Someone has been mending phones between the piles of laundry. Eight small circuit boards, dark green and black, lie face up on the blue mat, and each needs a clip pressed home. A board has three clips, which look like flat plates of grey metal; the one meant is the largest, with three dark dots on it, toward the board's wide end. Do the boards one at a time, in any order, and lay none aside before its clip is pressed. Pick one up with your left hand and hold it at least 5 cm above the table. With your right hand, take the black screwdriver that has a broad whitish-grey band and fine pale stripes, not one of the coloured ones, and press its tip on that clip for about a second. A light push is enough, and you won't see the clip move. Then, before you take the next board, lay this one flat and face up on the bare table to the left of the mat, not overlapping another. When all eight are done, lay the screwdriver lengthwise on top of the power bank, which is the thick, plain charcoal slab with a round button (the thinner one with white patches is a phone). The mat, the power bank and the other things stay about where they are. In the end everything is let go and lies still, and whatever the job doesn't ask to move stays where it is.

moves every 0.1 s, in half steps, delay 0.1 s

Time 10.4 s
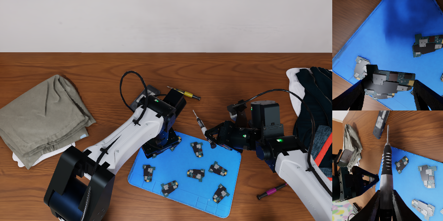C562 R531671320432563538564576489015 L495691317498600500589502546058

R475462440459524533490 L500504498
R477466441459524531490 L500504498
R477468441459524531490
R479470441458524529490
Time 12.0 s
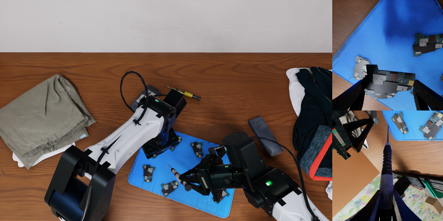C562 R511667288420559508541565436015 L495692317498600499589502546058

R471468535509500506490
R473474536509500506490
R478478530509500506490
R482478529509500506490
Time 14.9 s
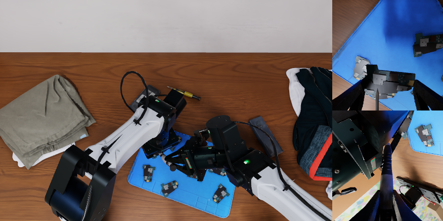C562 R502667300417555512538571440015 L495692317498600499589503546058

R507544485493500497490
R507536487493500497490
R504530489493500497490
R504528489493500497490
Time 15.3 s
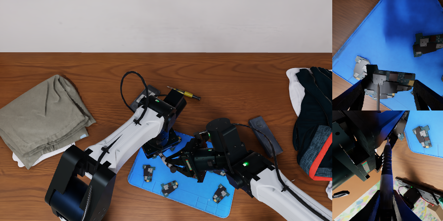C562 R502669300417555512538571440015 L495692317498600499589503546058

R504528489493500497490
R504528489493500497490
R503524493493500497490
R503514496
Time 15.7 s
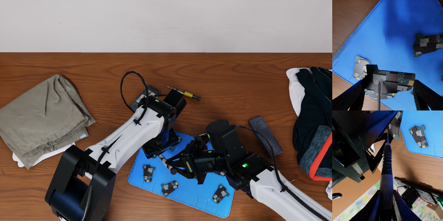C562 R503671299417555511539570440015 L495692317498600499589503546058

R503512496
R503512496
R503512496
R503512496
R505484493
R506458489
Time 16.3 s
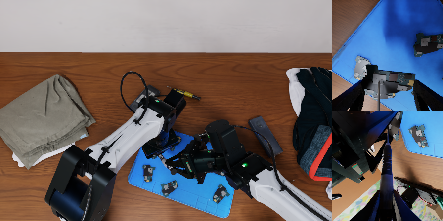C562 R503671299417555510539570440015 L495692317498600498589503546058

R519452473 L473500511502506498490
R532454459 L443500524502514500490
R540456451507502505490 L419502531502520500490
R528458469511502506490 L436500524502518500490
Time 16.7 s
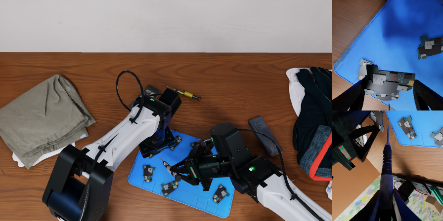C562 R507669292420559506542564435015 L491692318498600498590502544058

R536460493513510507490 L439506521502524500490
R549464509511518506490 L435512522502526500490
R561466514509522506490 L420514525502526500490
R559466534511526506490 L416518527500530502490
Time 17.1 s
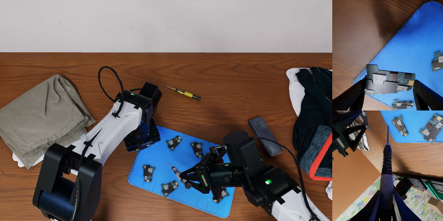C562 R513667289420559511538564433015 L481693323499600498593501536058

R558470548511528504490 L418520525500534502490
R550474548511524504490 L428522523502532502490
R556474549511526504490 L427536521500534502490
R558472548511526504490 L430544517497536504490
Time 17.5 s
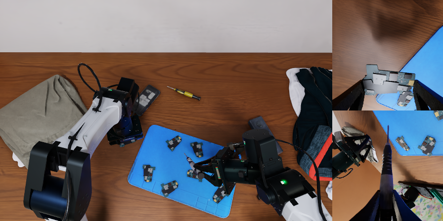C562 R523667296423559524526564428015 L469695328500600501597500525058

R553472543511524504490 L437546512495534503490
R532472524512514502490 L450554505491534504490
R514472511512504502490 L463556501491530504490
R507472505512500502490 L470554498491528502490
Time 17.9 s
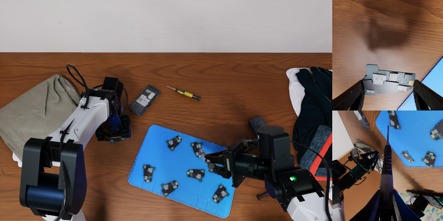C562 R530667302427559534517564425015 L460699332501600502599499510058

R505472505512500502490 L472548495493522503490
R505472505514500503490 L479538494493516503490
R503472505514500503490 L487536493493510503490
R503474505512500502490 L489538492493504503490
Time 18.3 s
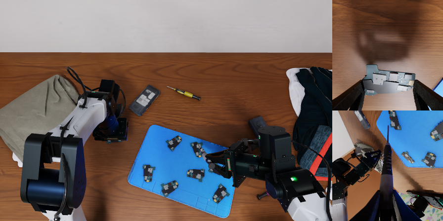C562 R530666302427559535517565426015 L458703333501600502600499500058

R501480504507500503490 L489542492491502502490
R499486504 L490542490491500502490
R497488504 L490542490493500503490
R497490504 L490536490493500503490
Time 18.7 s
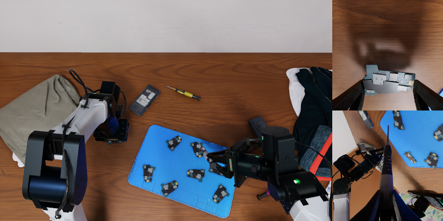C562 R531665302426557536516567428015 L458706333501600502600499499058

R499492504 L490530490491500502490
R500494502 L490526490493500503490
R500494502 L489524492493500503490
R500494502 L489522492493500503490
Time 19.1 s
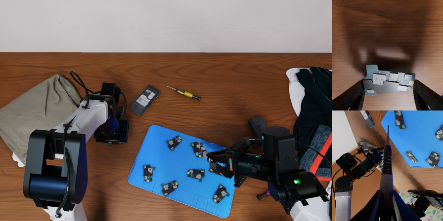C562 R530664302426556537516568428015 L458707332501600501600499498058

R500496502 L489522492493500503490
R500496502 L491518492
L495512495
L496506497
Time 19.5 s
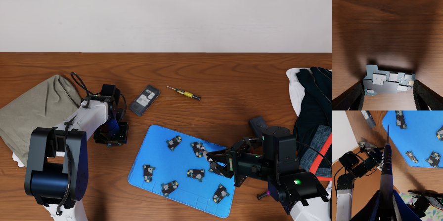C562 R530664302426556537516568429015 L457709331500600499600500498058

hold
hold
hold
hold
L502500500500500498519
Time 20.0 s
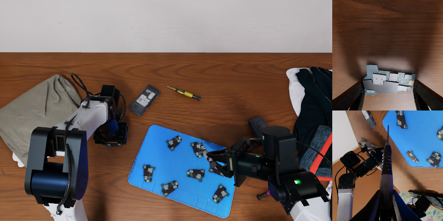C562 R530664302426556537516568429015 L457710331499600499600501498058

L502498500500500498519
L502470498500500500512
L505440497
L515432495502516498500
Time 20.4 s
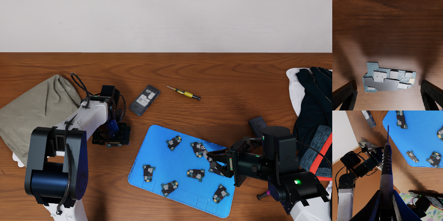C562 R530663302426556537516568428015 L456710329499600495600501498075

L527426509515532497500
L536426505517546495500
L544432496513552496500
L545440486509556498500
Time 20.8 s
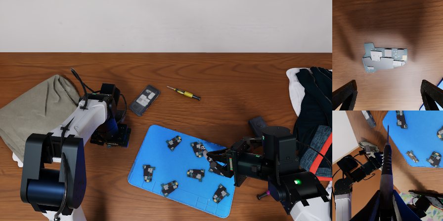C562 R530663302426556537516568428015 L458703327499600495599500486075

L544446482509558498500
L543446480509558496500
L541446475509558498500
L542456469505558497500
